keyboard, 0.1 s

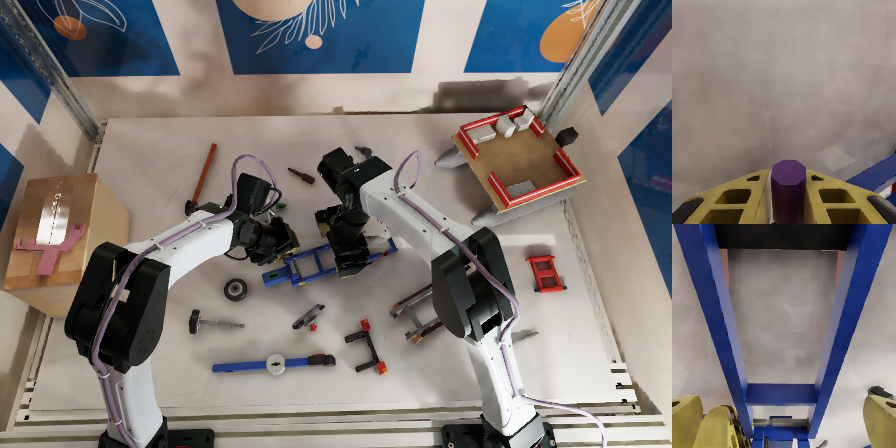R -3 846 397, -28 95 -12, 37 -1 -93, 82. L -95 879 419, 47 86 19, 80 -51 32, 13. Camera 905, 0 88 48, 100 0 0

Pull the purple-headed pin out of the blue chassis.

R> a1 f3 s1 x1 L> x13
